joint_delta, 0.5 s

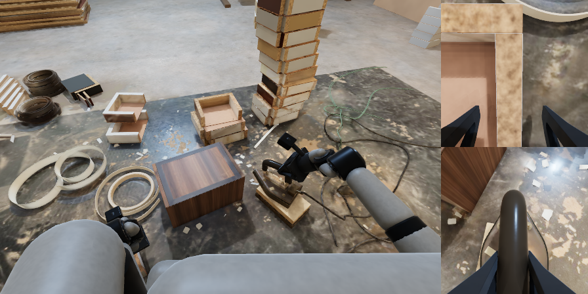R joints 4 34 -12 -117 -8 47 -46, 520 -147 155, 39 47 -79, 76 -65 -1, 25. L joints 34 -4 28 -126 4 74 0, 314 342 36, 27 16 -95, 54 -84 1, 59. Torso joints 23. Base. Camera 65 61 741, 69 0 -72, 0 -100 -1

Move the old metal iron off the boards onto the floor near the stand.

R495495502491498495507475 L514508501419503510500501 B500500500
